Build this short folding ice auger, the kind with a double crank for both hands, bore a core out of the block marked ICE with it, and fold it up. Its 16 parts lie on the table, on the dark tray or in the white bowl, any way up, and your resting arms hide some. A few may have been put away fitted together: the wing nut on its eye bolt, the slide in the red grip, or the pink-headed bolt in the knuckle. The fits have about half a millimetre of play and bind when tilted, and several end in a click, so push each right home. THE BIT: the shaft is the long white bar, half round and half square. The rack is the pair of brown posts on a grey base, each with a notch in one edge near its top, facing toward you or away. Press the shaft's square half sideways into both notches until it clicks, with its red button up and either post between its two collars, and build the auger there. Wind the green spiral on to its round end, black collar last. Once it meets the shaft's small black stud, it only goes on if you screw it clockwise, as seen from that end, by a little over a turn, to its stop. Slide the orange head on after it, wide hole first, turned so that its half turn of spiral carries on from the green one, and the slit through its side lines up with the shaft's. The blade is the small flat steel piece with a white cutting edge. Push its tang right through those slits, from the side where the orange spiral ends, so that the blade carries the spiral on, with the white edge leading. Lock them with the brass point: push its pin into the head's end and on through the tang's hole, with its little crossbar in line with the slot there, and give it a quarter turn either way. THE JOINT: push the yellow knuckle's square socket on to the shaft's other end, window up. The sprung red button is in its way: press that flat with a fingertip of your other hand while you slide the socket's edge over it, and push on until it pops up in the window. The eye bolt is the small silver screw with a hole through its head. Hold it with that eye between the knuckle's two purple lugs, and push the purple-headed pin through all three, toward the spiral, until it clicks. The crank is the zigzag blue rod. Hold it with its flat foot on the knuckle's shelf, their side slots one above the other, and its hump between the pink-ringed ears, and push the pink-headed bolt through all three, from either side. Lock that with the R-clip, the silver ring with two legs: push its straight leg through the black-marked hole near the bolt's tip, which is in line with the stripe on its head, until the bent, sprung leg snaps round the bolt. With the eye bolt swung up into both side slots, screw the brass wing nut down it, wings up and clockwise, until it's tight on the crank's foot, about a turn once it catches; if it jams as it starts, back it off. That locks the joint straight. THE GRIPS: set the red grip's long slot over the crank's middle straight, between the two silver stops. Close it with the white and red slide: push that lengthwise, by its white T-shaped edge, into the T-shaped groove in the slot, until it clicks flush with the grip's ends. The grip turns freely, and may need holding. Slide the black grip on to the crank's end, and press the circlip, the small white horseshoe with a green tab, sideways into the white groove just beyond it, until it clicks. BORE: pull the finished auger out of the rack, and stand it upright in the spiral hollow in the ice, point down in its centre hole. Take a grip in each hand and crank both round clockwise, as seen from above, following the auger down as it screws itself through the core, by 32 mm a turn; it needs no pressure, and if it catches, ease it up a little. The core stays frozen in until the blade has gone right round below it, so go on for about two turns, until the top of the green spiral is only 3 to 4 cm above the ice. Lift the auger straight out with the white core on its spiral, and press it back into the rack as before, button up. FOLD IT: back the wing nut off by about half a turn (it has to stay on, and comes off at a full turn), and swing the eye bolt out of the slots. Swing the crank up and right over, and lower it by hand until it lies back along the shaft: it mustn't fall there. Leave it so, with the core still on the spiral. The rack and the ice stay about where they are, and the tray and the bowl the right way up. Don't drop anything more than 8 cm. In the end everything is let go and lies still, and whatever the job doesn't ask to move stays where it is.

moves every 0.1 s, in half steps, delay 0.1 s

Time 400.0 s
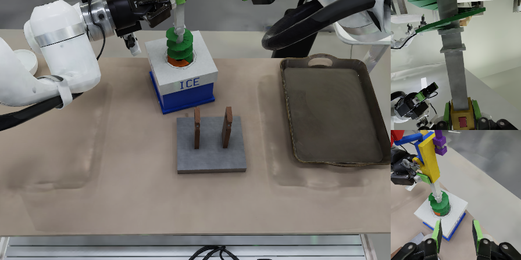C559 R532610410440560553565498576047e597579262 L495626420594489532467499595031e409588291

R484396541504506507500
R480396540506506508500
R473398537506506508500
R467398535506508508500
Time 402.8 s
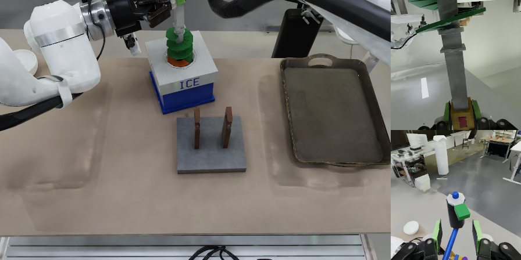C559 R495561424440534572577501564047e587586285 L495626420594489532467499595031e409588291

R482510522
R486504515
R489502512
R492502508
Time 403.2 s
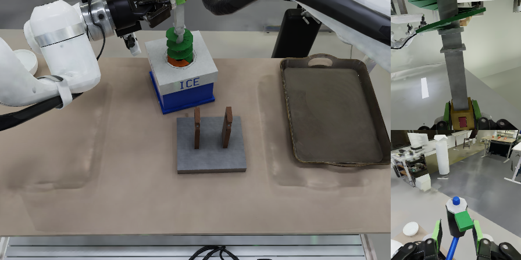C559 R491563428439534572577501564047e585589290 L495626420594489532467499595031e409588291

R494502509
R494502509
R489506512
R488504514
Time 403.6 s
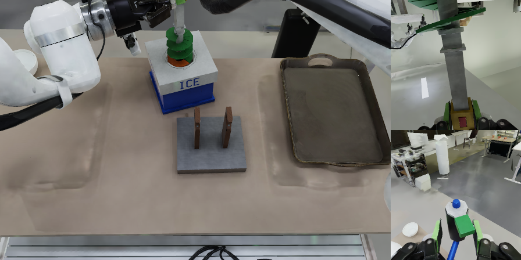C559 R490564430439534572577501564047e584590292 L495626420594489532467499595031e409588291

R494500507
hold
hold
hold
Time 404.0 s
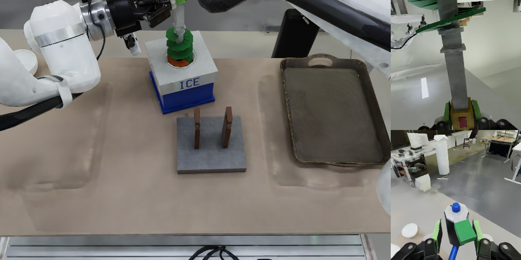C559 R489564430439534572577501564047e583591293 L495626420594489532467499595031e409588291

hold
R500502502500500498460
R500502502500500500460
R500500500500500500460
R498498500502500500466
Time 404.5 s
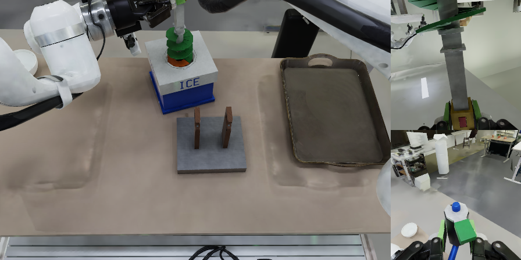C559 R489564430440534572577500564032e583591293 L495626420594489532467499595031e409588291

R500498500502500500469
R500500500500500500470
R500502500500500500470
hold
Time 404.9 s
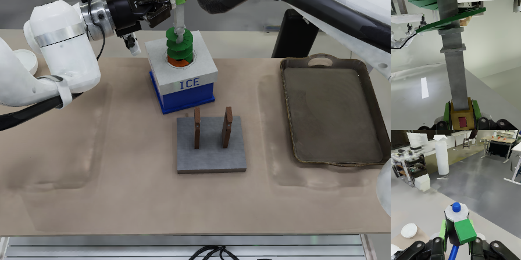C559 R489564430440534572577500564030e583591293 L495626420594489532467499595031e409588291

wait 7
L500500500500500500514
L502500500500500500507
L502500499500500500513
L502504500500500502507
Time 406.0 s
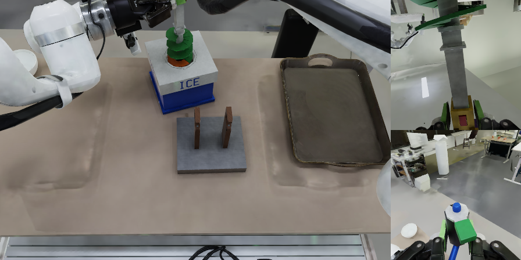C559 R489564430440534572577500564030e583591293 L496625419594489532468499595039e409588291

L500508500500500502505
hold
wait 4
L477502492
L454506485
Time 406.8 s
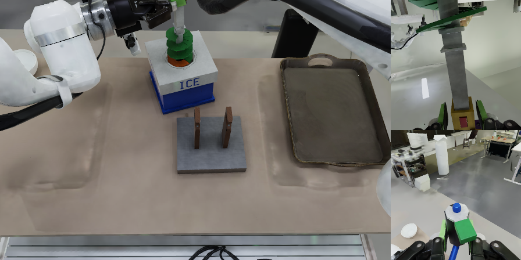C559 R489564430440534572577500564030e583591293 L495626419594490532468499595044e409588290

L436506476
L437506472
L447492471500500502505
L450478469500500502505
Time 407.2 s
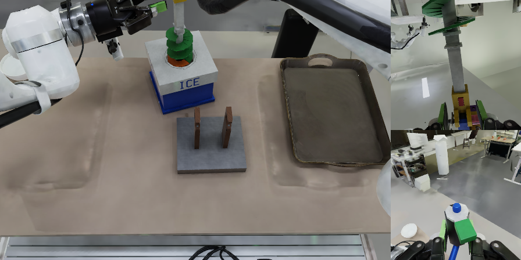C559 R489564430440534572577500564030e583591293 L483628415594490532468498595045e404585286

L475440465499500504506
L496418464496502507500
L512404466496502509500
L508408469496500507500
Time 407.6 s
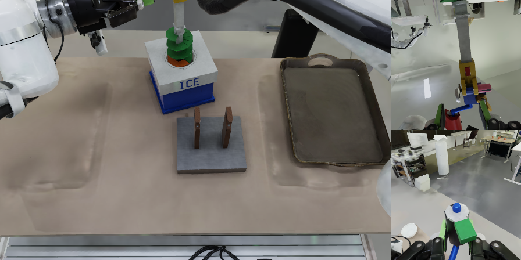C559 R489564430440534572577500564030e583591293 L479614408595493531469498595052e399581276

L508416475496500507500
L513416479496500507500
L524418495496500507500
L530426505497500505500
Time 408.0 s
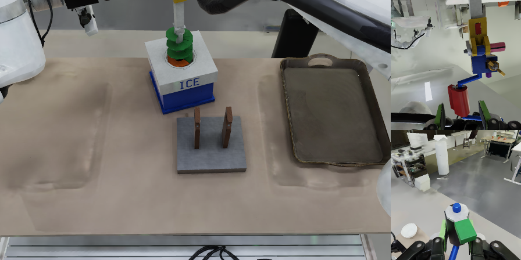C559 R489564430440534572577500564030e583591293 L482592403595499531469499595052e396579268

L520462509
L505492505
L496508501
hold
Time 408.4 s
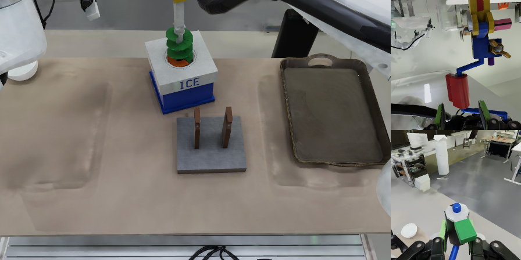C559 R489564430440534572577500564030e583591293 L485588404595501531469499595052e397579268

hold
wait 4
L521498507
L542498514
L535500517
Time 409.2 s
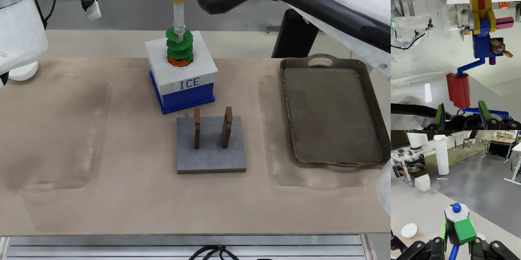C559 R489564430440534572577500564030e583591293 L487587404595500530470499595052e397580269

L527500515499500498500
L522498511
L528500511
L526502512
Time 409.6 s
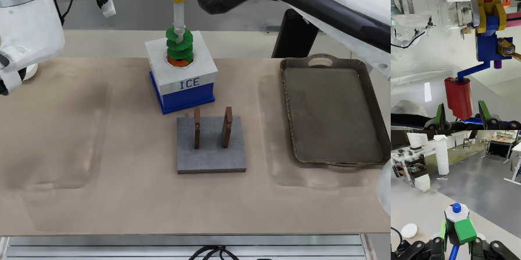C559 R489564430440534572577500564030e583591293 L494588407595500530470500595052e400580273

L519498509
L517498508
L511500507
L509500506
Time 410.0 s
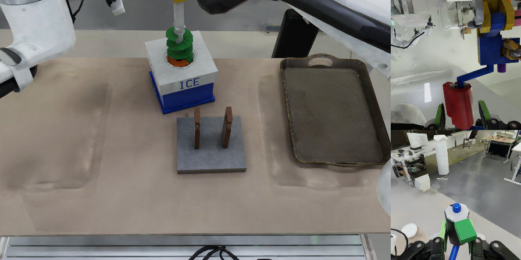C559 R489564430440534572577500564030e583591293 L497588408595500530470500595052e402581275

L511500507
L517500508
L515500508
L507500504
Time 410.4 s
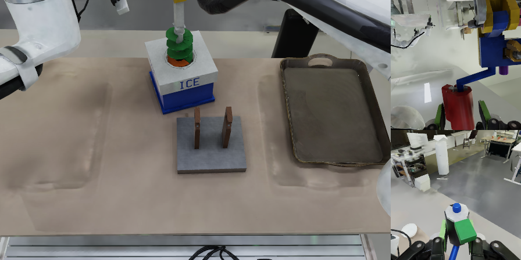C559 R489564430440534572577500564030e583591293 L499588409595500530470500595052e403581276

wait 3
L503500503
L503502505
L503502505
hold
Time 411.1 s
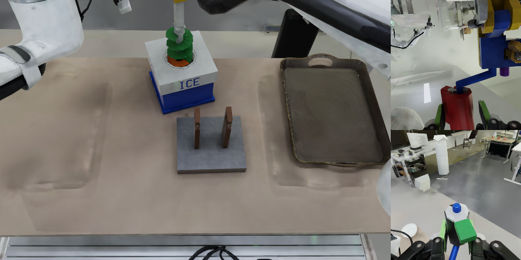C559 R489564430440534572577500564030e583591293 L500588409595500530470500595052e403582277

hold
hold
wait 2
L500500500500498502460
L500500500500498502460
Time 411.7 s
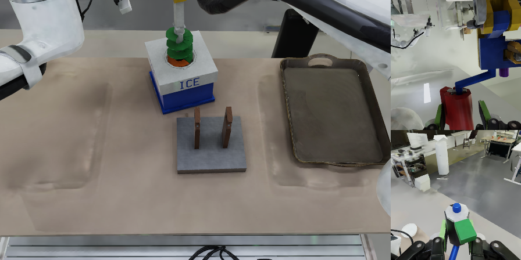C559 R489564430440534572577500564030e583591293 L500588410595500531469500595049e404582277

L500500498500500500460
L498500500500500500461
L496500501500500500463
L498500501500500500463
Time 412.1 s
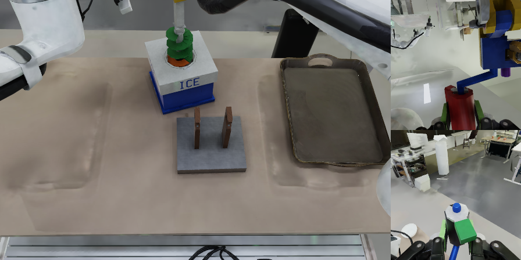C559 R489564431440534572577500564030e583591293 L500588409595500530470500595037e403582276

L498500501500500500463
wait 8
R506500501 L494500499
R512500503 L488500497501500502490
R520502503 L479500495
R525502500 L475502494
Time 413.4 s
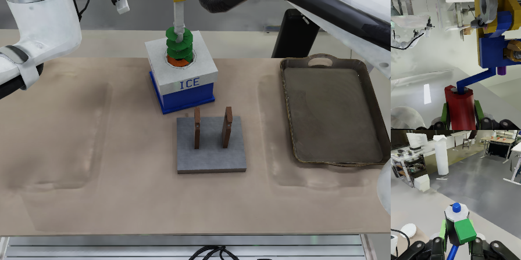C559 R491564431440534572577500564030e584591293 L498588409595501530470499595037e403581276

R528502494 L471502499
R529504491 L471504501
R528502484 L472504506
R527502480 L475504508
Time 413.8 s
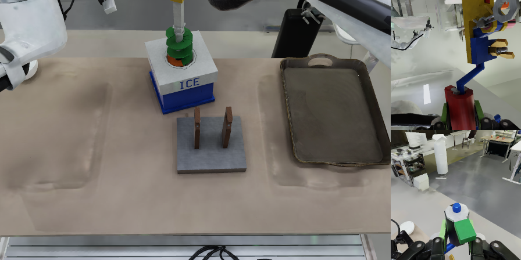C559 R498565430440534572577500564030e587588289 L490588410595501531469499595037e401581275

R524502477 L481504512
R524502477 L486504515
R521502474 L491502520
R517502471 L492502523
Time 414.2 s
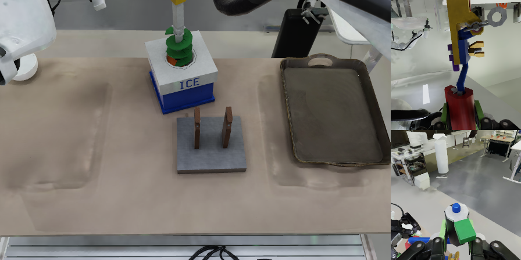C559 R502565425439534572577500564030e589584282 L485589415595501531469499595037e401582278

R511502470 L500502525
R509502471 L504502528
R503502470 L509502529
R497502468 L512502528
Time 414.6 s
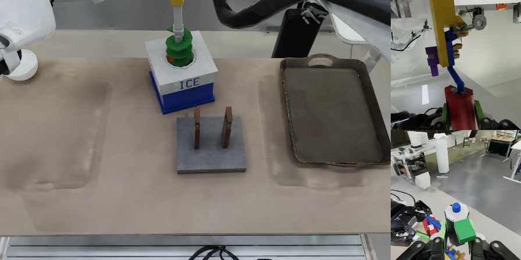C559 R503566419439534572576500564030e591582275 L484590420595501531469499595037e403583282

R491502471 L518502527
R488500474 L523502526
R484500480 L527502523
R480500481 L530502520
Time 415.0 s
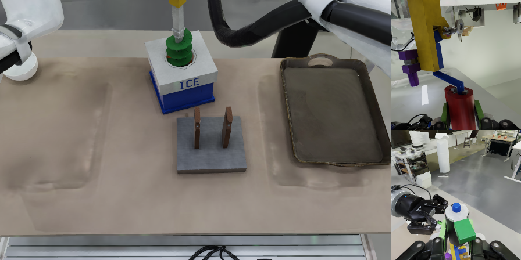C559 R500567413439534572576500565030e591581270 L487591426595501531469499595037e406586288

R475500486 L534502514
R472500487 L538502511
R470500495 L540502505
R469500501 L541502502
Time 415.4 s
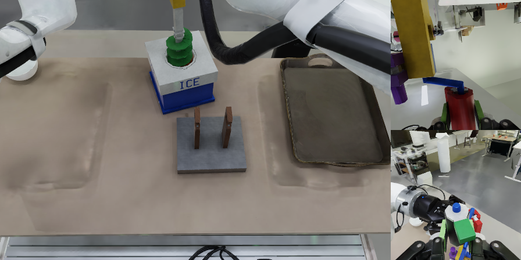C559 R494568409439534572576500564030e590581270 L493592430595501531469499595037e409589292

R467500509 L540502495
R469500511 L542504489
R471500518 L539504483
R472500522 L536502478
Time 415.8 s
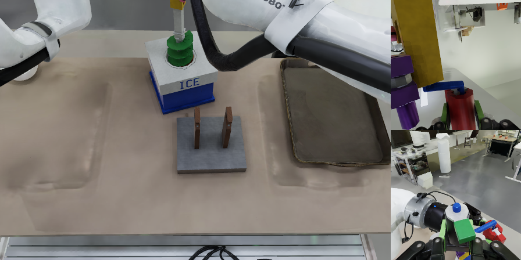C559 R488569410440534572577500564030e589582274 L500592429595501531469499595037e411589293

R475500527 L531504473
R476500529 L528504468
R484500531 L523504462
R488500534 L520504462
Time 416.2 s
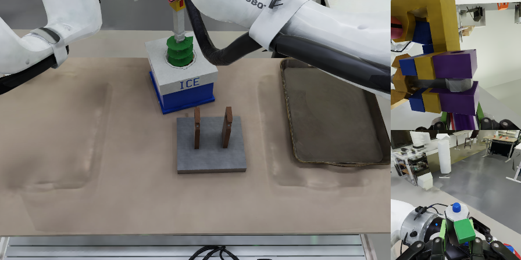C559 R482569415439534572576500564030e586585281 L505593424595501531469499595037e411588290

R495500538 L512504458
R499500539 L508502459
R507500539 L502504459
R510502537 L497504462
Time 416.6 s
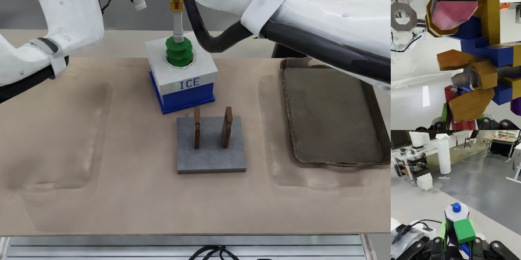C559 R481570422439534572577500564030e584588288 L506594417595501531469499595037e409585285

R516500535 L490504463
R521500532 L484504465
R526502527 L481504469
R527500523 L477502474
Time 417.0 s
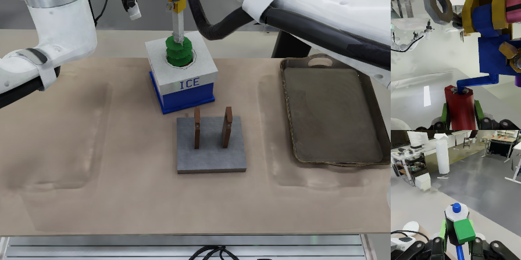C559 R485571428440534572577500564030e584590292 L503595411595501531469499595037e405583279

R529502517 L472504479
R530502513 L471504483
R534502506 L470502487
R535502500 L471504491
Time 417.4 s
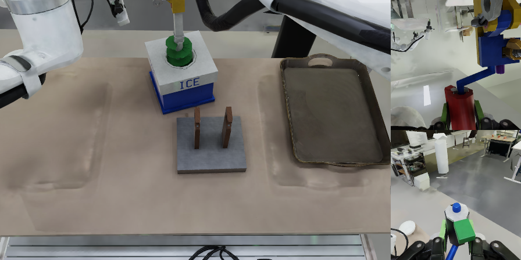C559 R492572431440534572577500564030e586589291 L496596409595501531469499595037e402581276

R532502493 L474504498
R531502491 L475504502
R530502485 L478504507
R529502480 L479504509
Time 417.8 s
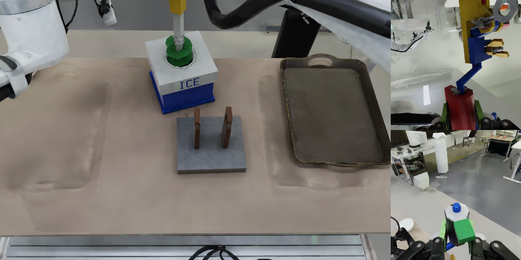C559 R498573429440534572577500564030e589587287 L489596410595501531469499595037e401581275

R526502477 L484504517
R524502477 L487502521
R519502474 L494502525
R515502471 L496504526
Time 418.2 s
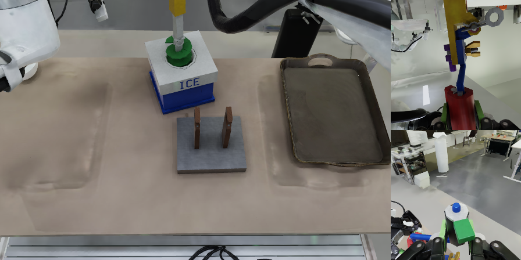C559 R502573424439534572576500564030e591583279 L485597415595501531469499595037e402582279

R509502469 L502504527
R506502468 L506502528
R501502471 L511502529
R497502470 L516502528
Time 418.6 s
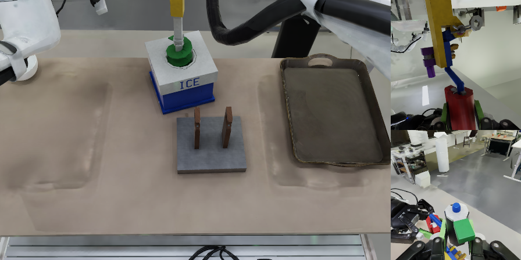C559 R502574417439534572576500565030e591581272 L485598422595501531469499595037e404584284

R490502475 L521502526
R485500476 L525500525
R480500481 L530500522
R478500482 L535502519
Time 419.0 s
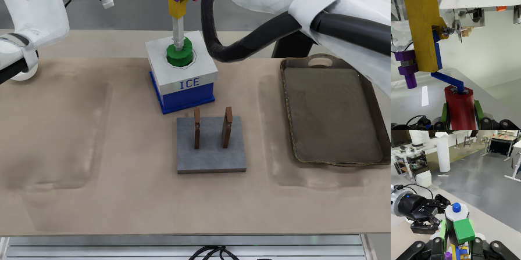C559 R499575412439534572576500565030e591581268 L488599427595501531469499595037e407587289

R474500488 L536502513
R471500491 L539502507
R469500499 L541502502
R466500504 L541502500
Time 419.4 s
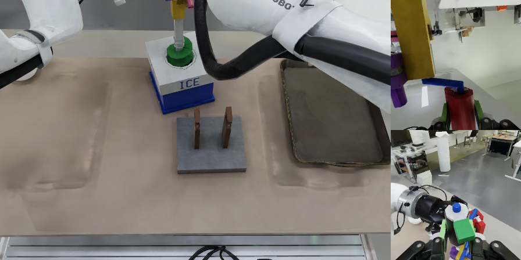C559 R493576409440534572577500564030e590581269 L495600430595501531469499595037e410589293

R469498511 L539502491
R470498515 L538502487
R471498520 L538502480
R474500524 L535504474
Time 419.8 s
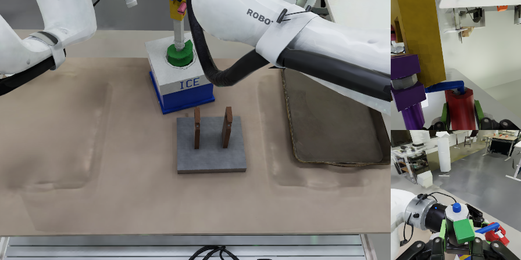C559 R486577411440534572577500564030e589582275 L501601429595501531469499595037e412590293

R476500529 L530504468
R480500530 L525502465
R488500534 L520502462
R491500537 L516504461
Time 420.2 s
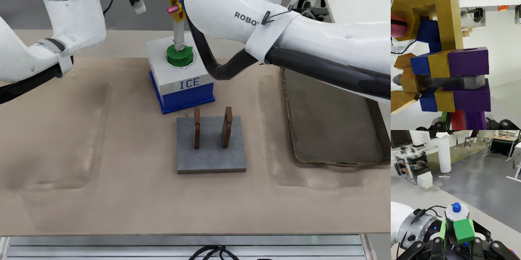C559 R482578416439534572577500564030e588585282 L506601423595501531469499595037e411588290

R499500539 L510504459
R503500540 L504504460
R510500537 L497502460
R512498534 L492502463
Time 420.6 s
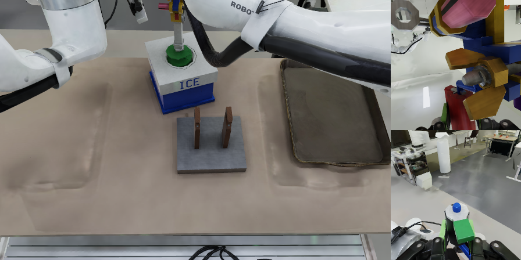C559 R482578423439534572577500564030e587588288 L506602416595501531469499595037e409585285

R511498523 L496500474
R512498517 L494500480
R513498515 L494500482
R516498518 L493500480
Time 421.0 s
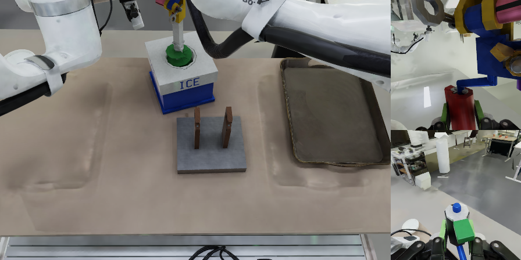C559 R484578427440534572577500564030e586589291 L504602412595501531470499595037e407584281

R513498515 L492500484
R510498511 L493500488
R510498509 L493500488
R514498510 L491500487
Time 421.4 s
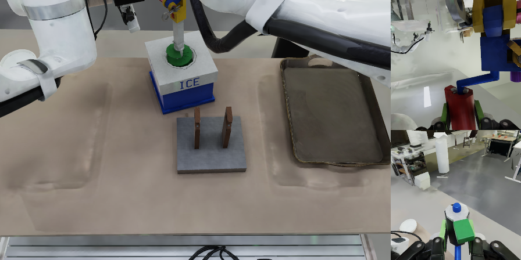C559 R486578429440534572577500564030e587589292 L502602411595501531469499595037e405583279

R511498507 L493498488
R505498505 L498500491
L503500495
L505500495
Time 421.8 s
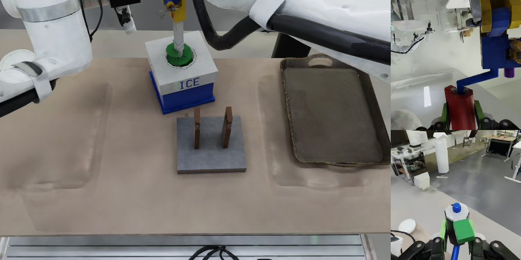C559 R487578430440534572577500564030e587589292 L501602410595501531469499595037e404582278

L505500495
L505500495
L505500495
L503500497
hold
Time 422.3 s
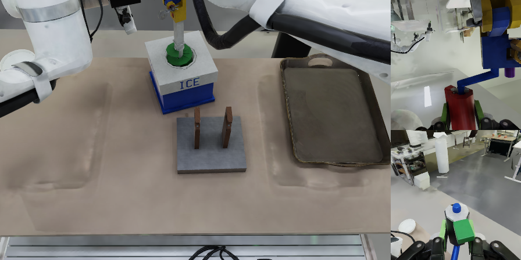C559 R487578430440534572577500564030e587590293 L501602409595501531469499595037e404582278

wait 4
L502500499500500500514
L502500499500500500510
L502502499502500500520
L497500503501500502514
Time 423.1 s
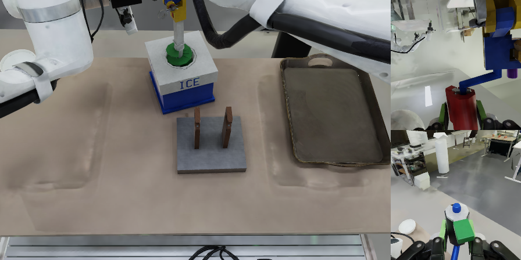C559 R487578430440534572577500564030e587590293 L502602409595501530470498595047e405582278

L495500505500500502509
L497498503
hold
hold
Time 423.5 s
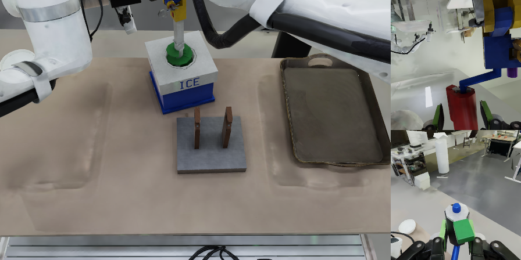C559 R487578430440534572577500564030e587590293 L501602409595502530470498595056e403582277

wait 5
L473500491
L446500483500500498500
L428510474499498496500
L430522475
L433546486501492496500
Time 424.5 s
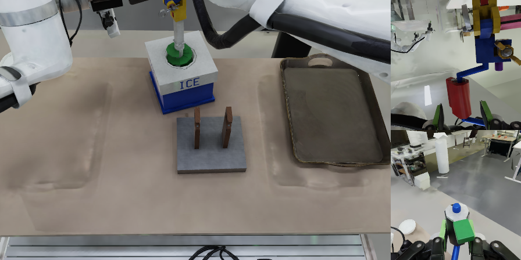C559 R487578430440534572577500564030e587590293 L489605406595501531469499595056e399581273

L428558493503490495500
L449578498504490493493
L470584505501492494493
L486594517501490494492
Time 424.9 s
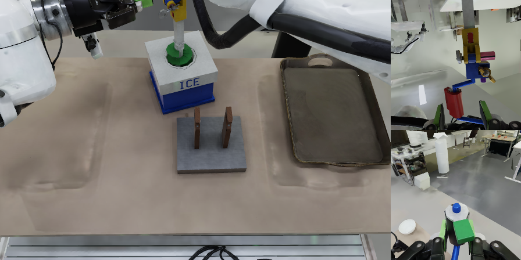C559 R487578430440534572577500564030e587590293 L478617406593497537463500593051e397580271

L488596518503490495500
L494586517503492495495
L500578518501494496500
L525548525
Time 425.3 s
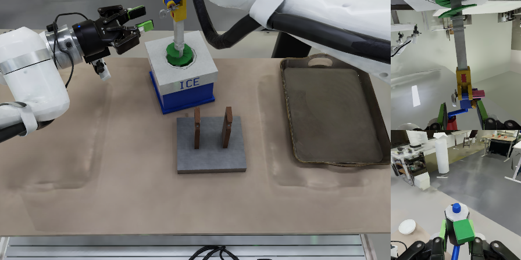C559 R487578430440534572577500564030e587590293 L476639410590494543457500590043e402583280

L545528527
L537504519
L508502508
L490498498
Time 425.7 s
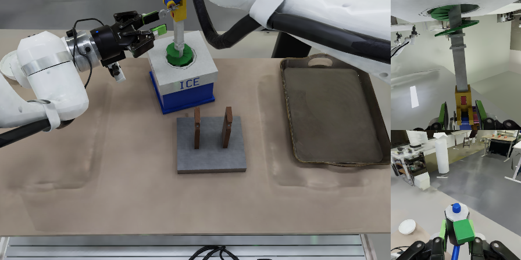C559 R487578430440534572577500564030e587590293 L482643414590494543457500590043e406585285

L497498495
hold
hold
hold
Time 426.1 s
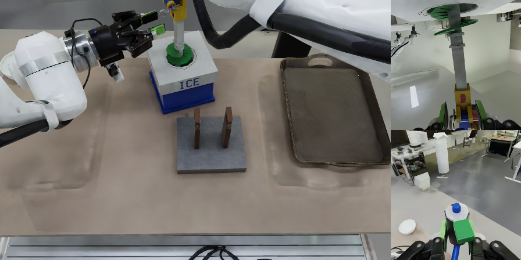C559 R487578430440534572577500564030e587590293 L482643414590494543457500590043e406585285

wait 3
L520500513500496498500
L536498521
L536500521
L524500520500498500500
L517498516
